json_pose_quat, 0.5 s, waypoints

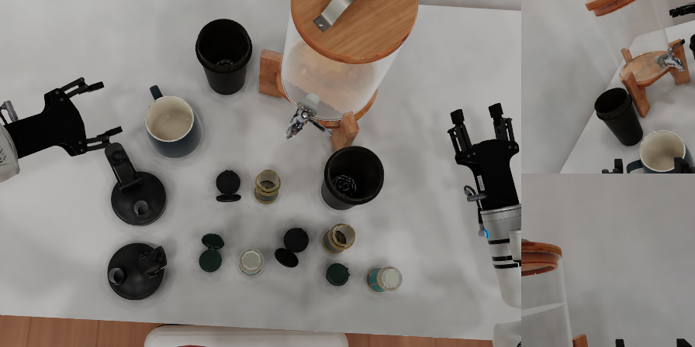R 411 -336 157, 97 19 11, 21 -96 -17, 59. L 413 204 178, 52 -68 -52, -85 -33 -41, 59. Camera 154 3 865, 24 -3 -97, -1 -100 3
{"right": {"position": [0.411, -0.336, 0.157], "rotation": [0.138, -0.667, -0.006, -0.732], "gripper": 0.059}, "left": {"position": [0.413, 0.204, 0.178], "rotation": [0.102, 0.661, -0.568, 0.479], "gripper": 0.059}}

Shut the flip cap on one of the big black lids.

{"left": {"position": [0.365, 0.175, 0.173], "rotation": [0.044, 0.298, -0.908, 0.291]}}
